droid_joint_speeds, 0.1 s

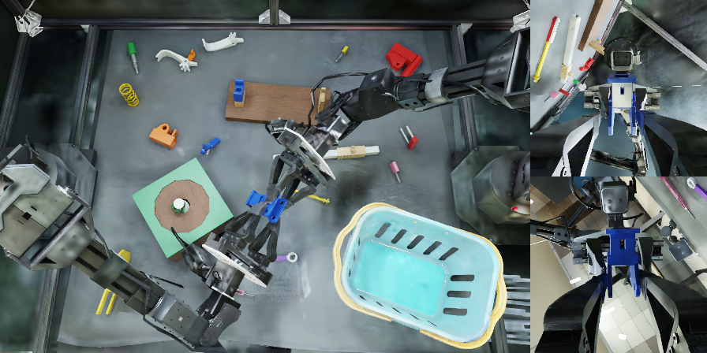R joints -20 18 32 101 69 -18, -56 -8 156, -76 63 -16, -24 -50 -83, 28. L joints -37 38 4 81 97 104, -76 5 150, 90 -43 -3, 26 49 83, 39. Camera -248 -5 862, 32 2 -95, 2 -100 -2

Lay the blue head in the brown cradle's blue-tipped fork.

[0.00, 0.00, 0.00, 0.01, 0.00, 0.00, 1.00, 0.00, 0.01, 0.00, -0.01, -0.02, 0.02, 1.00]
